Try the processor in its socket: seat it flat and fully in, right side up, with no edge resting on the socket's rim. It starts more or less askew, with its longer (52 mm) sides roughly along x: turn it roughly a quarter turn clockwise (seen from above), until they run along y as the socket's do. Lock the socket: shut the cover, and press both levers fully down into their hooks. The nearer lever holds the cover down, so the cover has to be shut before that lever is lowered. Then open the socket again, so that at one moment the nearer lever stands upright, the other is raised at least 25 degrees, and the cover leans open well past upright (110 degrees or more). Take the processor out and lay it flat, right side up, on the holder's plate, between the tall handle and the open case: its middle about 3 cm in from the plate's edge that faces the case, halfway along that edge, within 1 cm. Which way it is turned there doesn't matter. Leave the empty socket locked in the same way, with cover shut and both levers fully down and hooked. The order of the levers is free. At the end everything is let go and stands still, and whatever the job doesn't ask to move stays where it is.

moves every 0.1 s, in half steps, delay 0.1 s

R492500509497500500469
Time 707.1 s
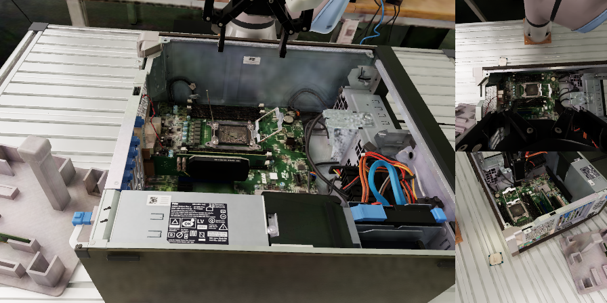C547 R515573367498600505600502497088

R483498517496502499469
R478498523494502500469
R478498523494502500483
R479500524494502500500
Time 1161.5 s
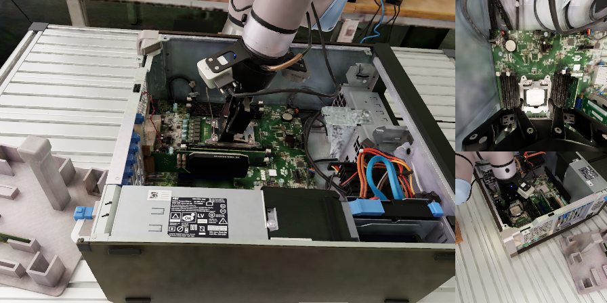C547 R508616370474596497502498400060

R501498496
R501498496503500500490
R501498496
R501498496
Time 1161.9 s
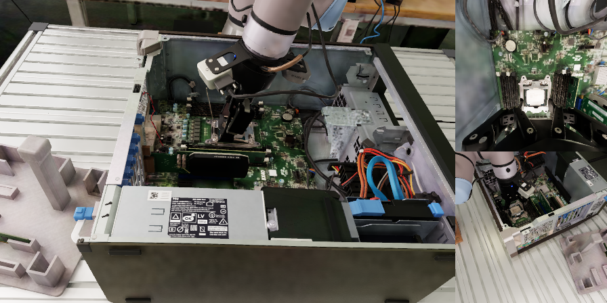C547 R508616370474596499502499400060

R501498496500500500490
R501498496503500500490
R501498496
R501498496
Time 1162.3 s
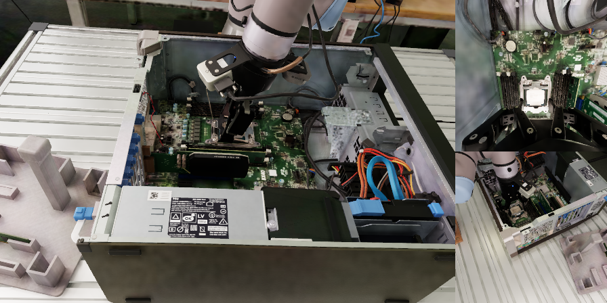C547 R508616370474596501501501400060

R501498496
R501498496
R501498496
R500498494
R500498494
R501498496
R501498496
R501498496
R501498496
R501498496
R501498496
R500498497
R501498498
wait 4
R501496498497500503490
R501494498498500506490
R501492498498500509490
R501492498499500510490
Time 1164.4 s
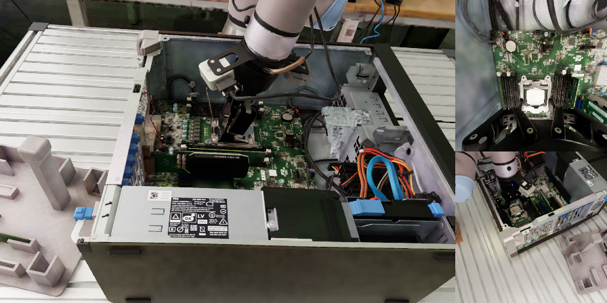C547 R508615370472596500501501400060

R501492498499500510490
R501492498499500510490
R501492498499500510490
R501492498499500510490
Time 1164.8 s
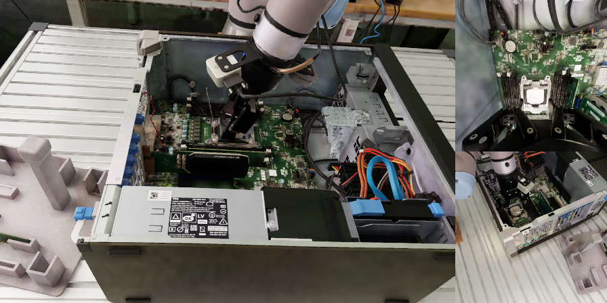C547 R509614370466594500501501400060

R503492500499500510490
R503492500498500509490
R503492500498500509490
R501492498501500508490
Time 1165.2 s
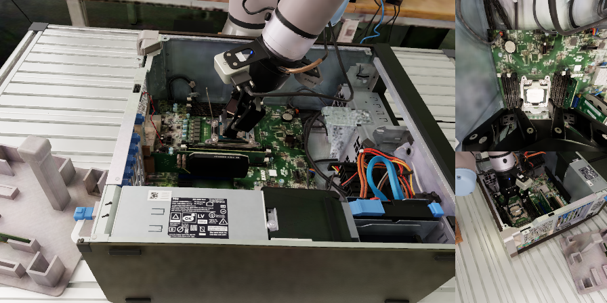C547 R509613370461592500501500400060

R503492500501500508490
R503492500499500510490
R503492500499500510490
R501492498499500510490
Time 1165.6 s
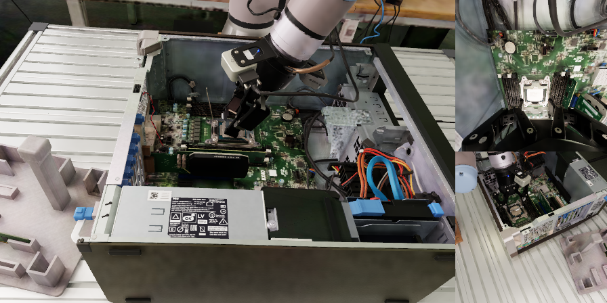C547 R510611370456590500501500400060

R503494500499500510490
R503492500499500510490
R504492498499500510490
R503492500501500508490
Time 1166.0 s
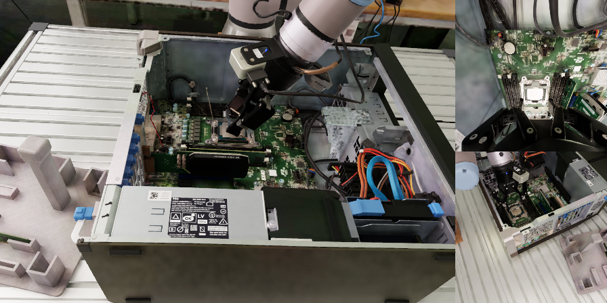C547 R510610370450587500501500400060

R503494500499500510490
R503494500499500510490
R501496498499500507490
hold
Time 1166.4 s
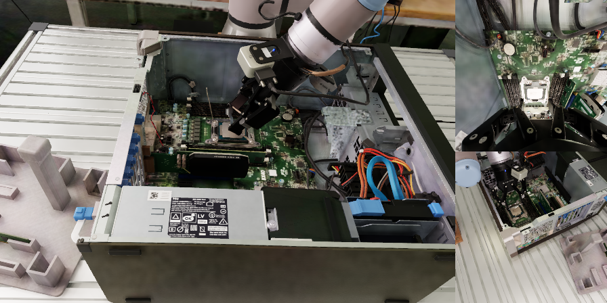C547 R511609370446584499501500400060

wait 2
R501496498
R506492500
R508490499
R508490499
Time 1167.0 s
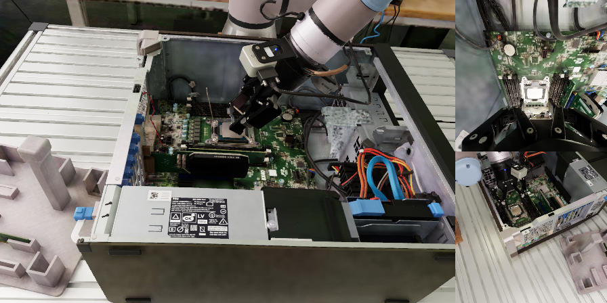C547 R512608370445584499501500400060

R507492498
R507492498
R508492499
R508492499
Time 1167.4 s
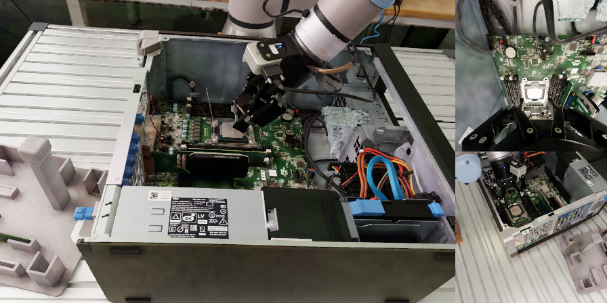C547 R513608370445584500501500400060

R508492499
R508492499
R507492498
R506494500
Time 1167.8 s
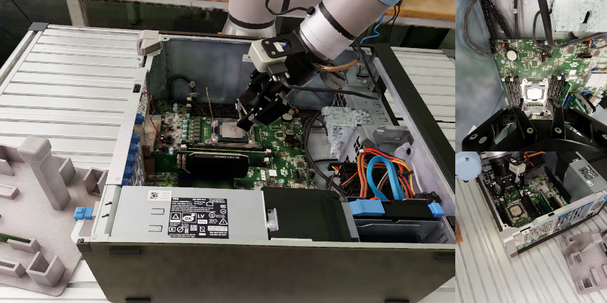C547 R515607370445584500501500400060

R504494498
R504494498
R501496498
hold
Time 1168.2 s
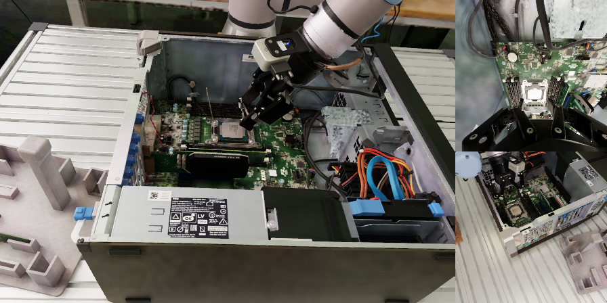C547 R516606370445584500501500400060

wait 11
R501496498
R504496498
R504496498
R504496498
R506496500
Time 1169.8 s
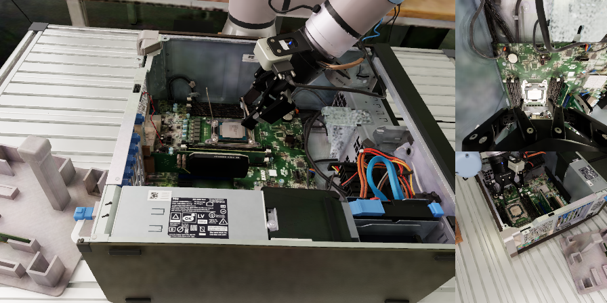C547 R516606370445584499501500400060

R506496500
R506496500
R504496498
R506496500
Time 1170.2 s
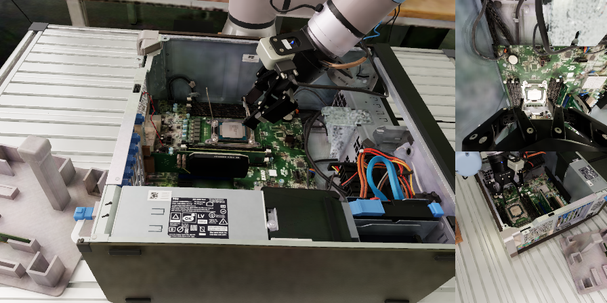C547 R517605370445584499501500400060

R503498500
R504498498
R504498498
R506498500
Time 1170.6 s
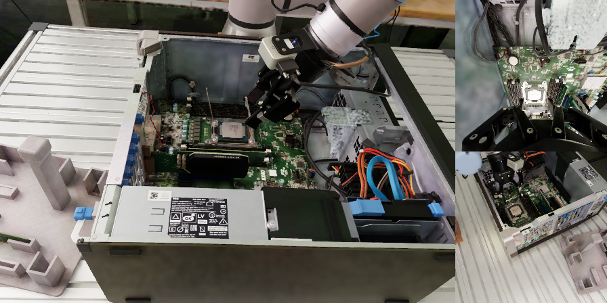C547 R518605370445584499501500400060

R504498498
R504498498
R504498498
R506498500
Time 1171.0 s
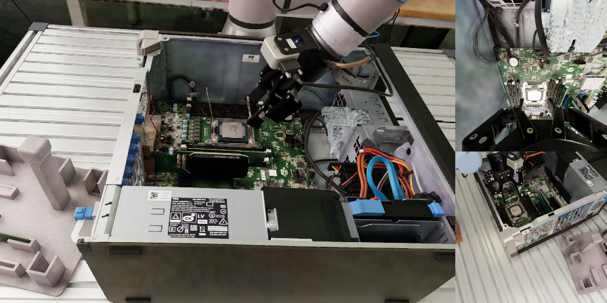C547 R519605370445583499501500400060

R504498498
hold
hold
hold
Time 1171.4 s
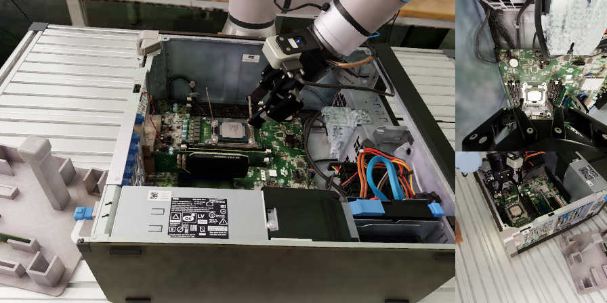C547 R520605370445583499501500400060

hold
R503498500
R504498498
R504498498
R504498498
R504498498
R506500500
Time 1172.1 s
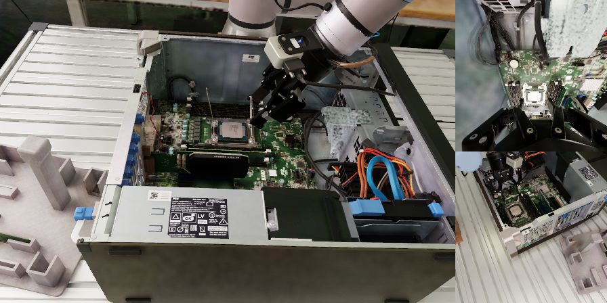C547 R520605370445584500501500400060

R504500498
R506500500
R506500500
R507500498
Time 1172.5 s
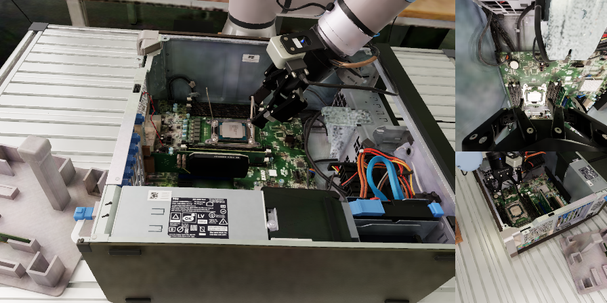C547 R521605370445583499501500400060

R506500500
R506500500
R506500500
R507500498
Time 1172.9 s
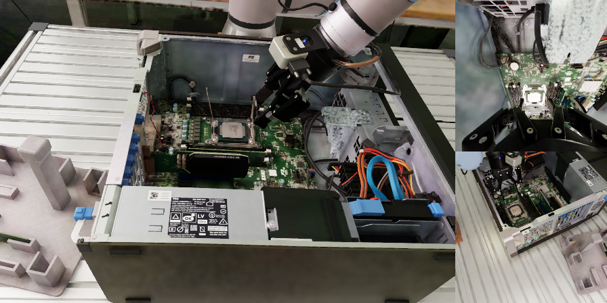C547 R522605370445583499501500400060

R507500498
R504500498
hold
hold
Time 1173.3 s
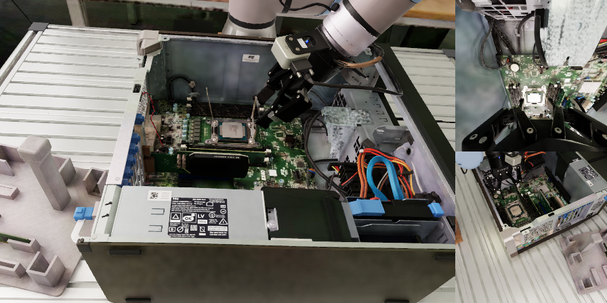C547 R523605370445583500501500400060

hold
R504500498
R506500500
R507500498
R506502500
R506502500
R507502498
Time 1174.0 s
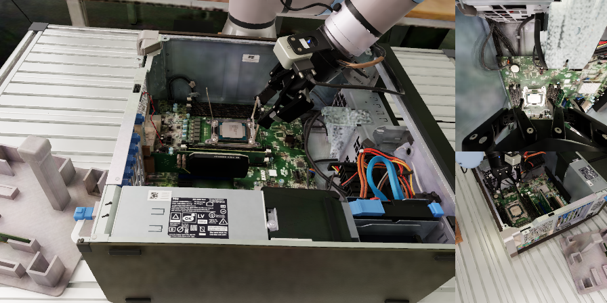C547 R524605370445583499501500400060

R507502498
R507502498
R507502498
R508502499
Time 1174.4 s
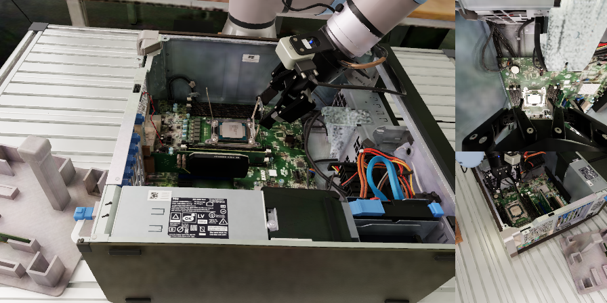C547 R524605370445583499501500400060

R508502499
R507502498
R504502498
hold
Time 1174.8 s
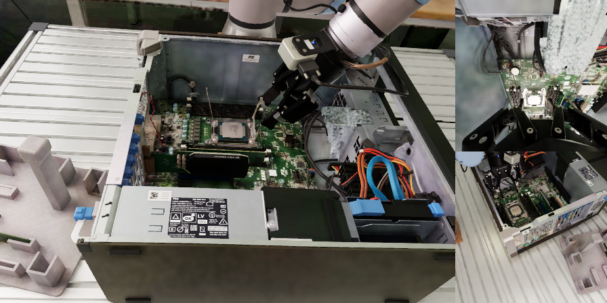C547 R525605370445583499501500400060

hold
hold
R503500500498500499514
R503500500498500499507
R501500498498500499507
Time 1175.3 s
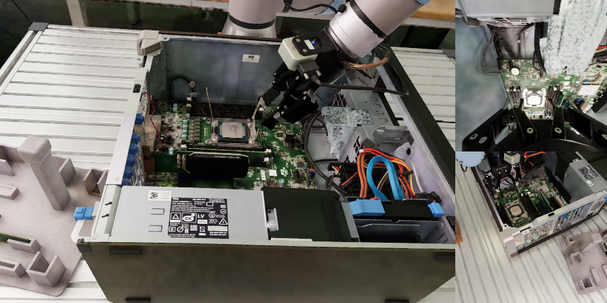C547 R525605370445583499501500400064

R502504501
R500504503
R500504503
R500502503
R500504503
R500504503
R500504503
R502504504
R502504504
R500502503
R500502503
R500502503
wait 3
R503490503501500498500
R509480502501500496500
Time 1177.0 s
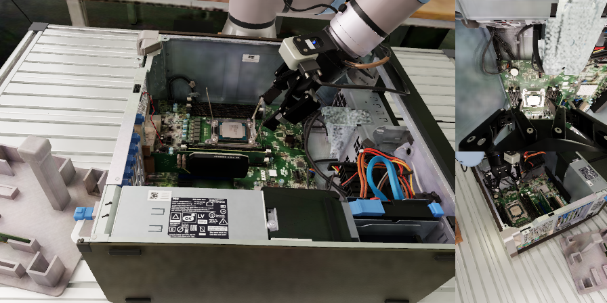C547 R526605370445584499501500400067

R511468499501500493500
R507480498
R507478498500500494500
R507476498
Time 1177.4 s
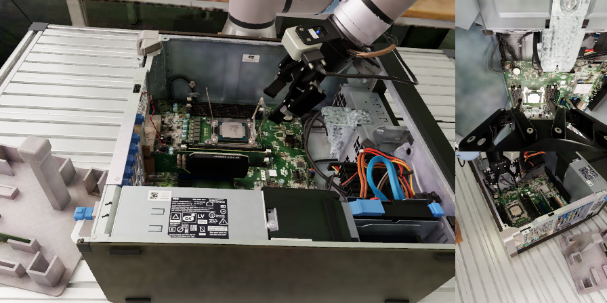C547 R527601370448585499501500400067

R510468498500500494500
R495476493497500492460
R484482491495500488460
R474486488495500488460
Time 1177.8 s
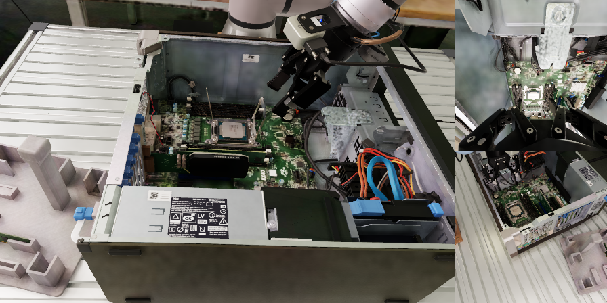C547 R527596369453588498501498400053

R478488492496498489462
R477492490495498490477
R475494489495498490488
R471494488495500490500
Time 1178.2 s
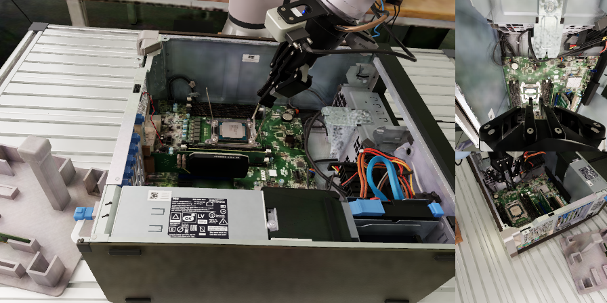C547 R523594367459591495502496400015

R471494488496500489500
R471494488495500488500
R481496491497498492500
R480496493495498493500
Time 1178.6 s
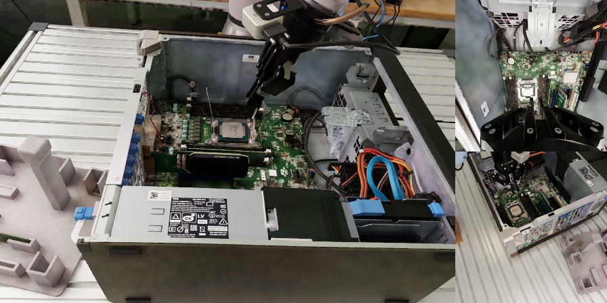C547 R518593365464593493502493400015

R478498492497498492500
R469496490495500490500
R471496488496500489500
R471494488495500490500
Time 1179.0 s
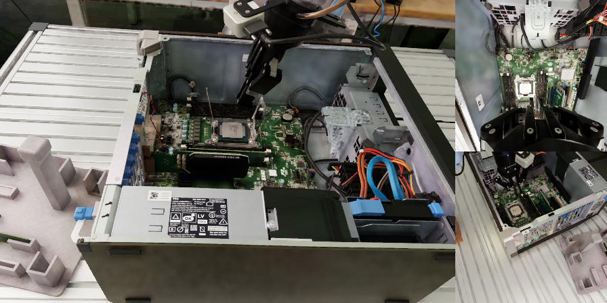C547 R514593364469595491502491400015

R471502488494498489500
R469506490491498492500
R470512492491500495500
R471510494491500495500
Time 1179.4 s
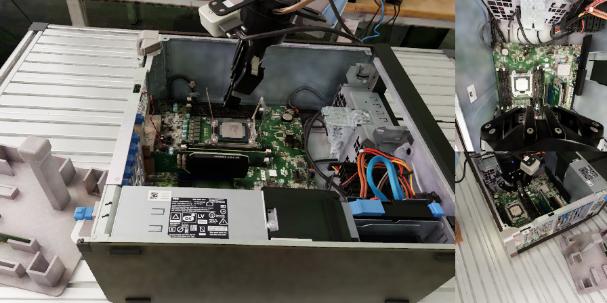C547 R508593362475596486502486401015

R480508496495500496500
R481512497493498496500
R481518497494500498500
R477524496490500497500
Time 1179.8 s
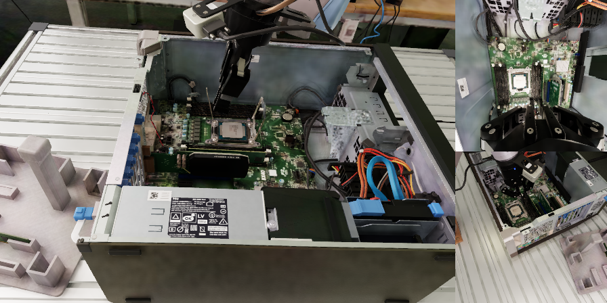C547 R504595361477596482502482402015

R475524495491500498500
R484516497494498498500
R490518499
R497522500
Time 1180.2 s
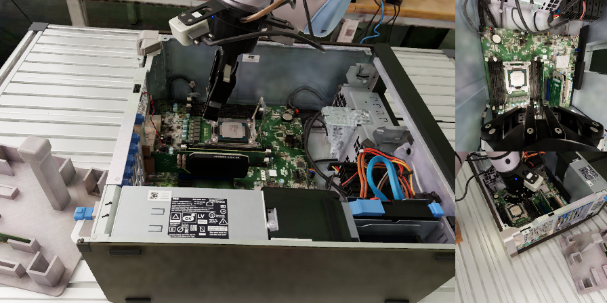C547 R501599360479595478502478403015

R496528499
R497522500
R499520502
R499518502
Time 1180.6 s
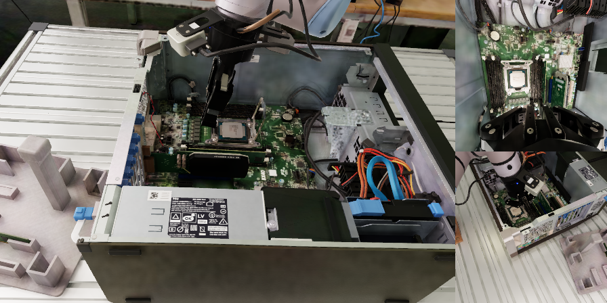C547 R500603360479595478502478403015

R500520500
R500516500
R500516500
R502514501
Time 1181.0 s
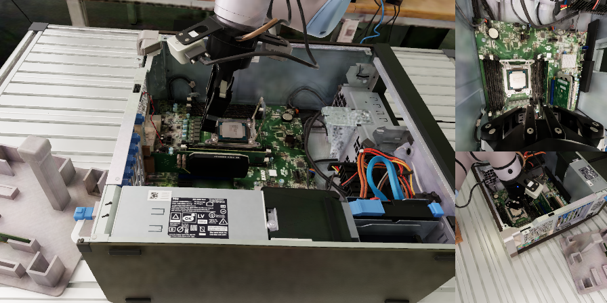C547 R500606360479595478502478403015

R502512501
R502510501
R500510500
R500510500
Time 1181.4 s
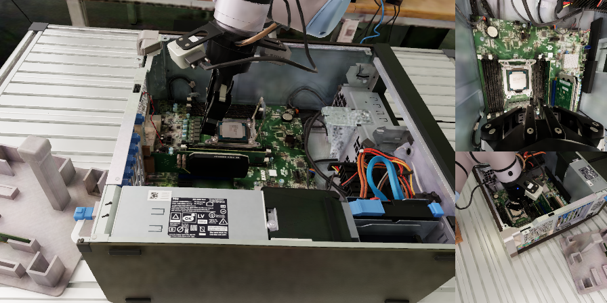C547 R500608360479595478502478403015

R500508500
R500508500
R502508501
R502508501
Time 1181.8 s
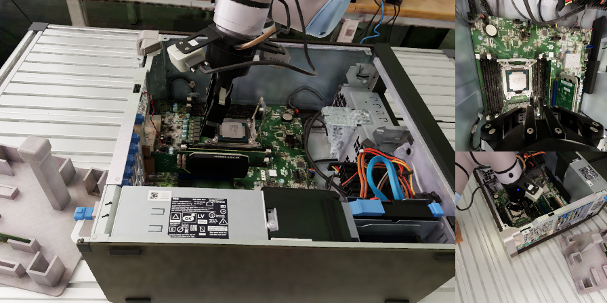C547 R500609360479595478502478403015

R502506501
R500506500
R500506500
R500508500
